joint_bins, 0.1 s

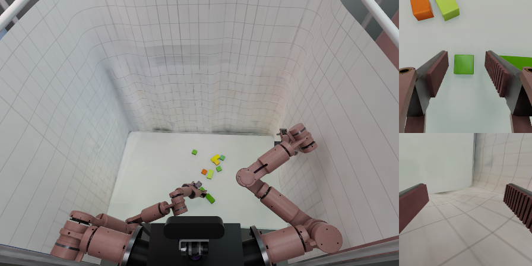R joints -157 -124 -3 -106 101 -90 36, 474 -411 332, 55 2 -83, 83 -2 55, 81. L joints -97 -120 151 -93 23 86 -28, 341 -22 44, 38 -37 -85, -69 -72 0, 45. Camera -132 -23 1340, 55 1 -83, 0 -100 -1

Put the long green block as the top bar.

128 128 128 128 128 128 128 255 128 129 127 131 128 125 128 146
